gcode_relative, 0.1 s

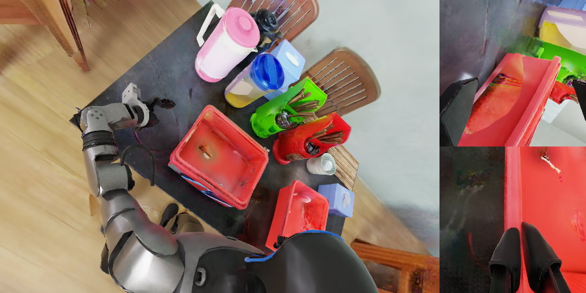R 81 -357 112, 71 -22 -67, -20 -97 10, 3. L 346 146 104, 55 -68 -48, 44 -25 86, 81. Camera 68 234 713, 34 -40 -85, 20 -85 49

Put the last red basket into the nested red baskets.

T1 G91 G1 X-0.6 Y8.7 Z14.9 A0.1 B0.0 C5.5 S0.0
T2 G91 G1 X0.0 Y0.0 Z0.0 A0.0 B0.0 C0.0 S81.7
